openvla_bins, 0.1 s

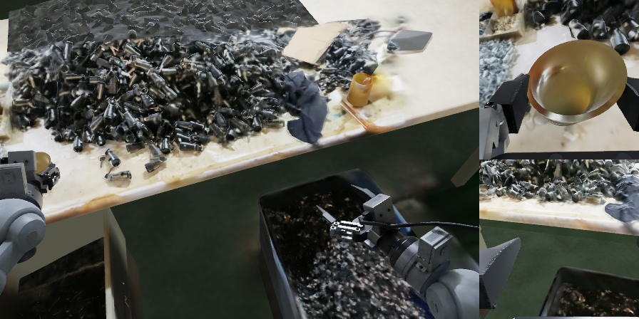R 206 80 757, -51 -49 70, 85 -41 33, 98. L -492 15 839, -36 -35 86, 93 -9 35, 67. Camera 768, 0 -61 -79

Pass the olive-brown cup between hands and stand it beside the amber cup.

128 128 128 128 128 128 255 128 127 127 128 128 128 66
